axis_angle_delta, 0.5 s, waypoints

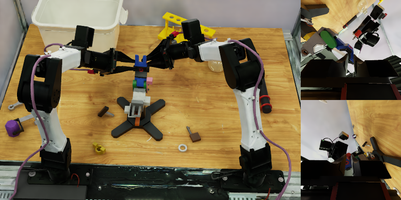R 384 42 161, 5 95 -30, -26 -27 -93, 14. L 320 83 205, 21 -88 -42, 83 -7 56, 16. Camera -668 0 1199, 64 2 -77, 3 -100 0

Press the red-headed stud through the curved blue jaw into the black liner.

right position: -1.1 0.4 1.5; rotation: 0.57 -0.74 0.35 3.9; gripper: 0.0
left gripper: 0.0
